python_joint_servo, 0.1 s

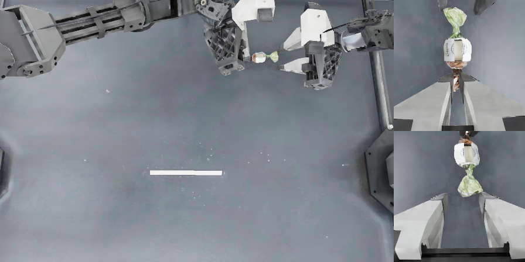R joints -62 4 51 80 32 -134, 239 -202 50, 11 67 -74, 99 -1 14, 30. L joints 30 47 -31 -29 51 41, 245 -120 50, -13 -55 -82, -99 -1 16, 6. Camera -141 -7 810, 28 -2 -96, 0 -100 2
right.servo_j([-1.087, 0.061, 0.886, 1.397, 0.550, -2.333])
right.gripper.move(0.030)
left.servo_j([0.520, 0.812, -0.536, -0.500, 0.892, 0.716])
left.gripper.move(0.006)

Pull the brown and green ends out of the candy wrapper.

right.servo_j([-1.078, 0.051, 0.885, 1.377, 0.557, -2.314])
right.gripper.move(0.029)
left.servo_j([0.509, 0.812, -0.536, -0.505, 0.889, 0.720])
left.gripper.move(0.002)
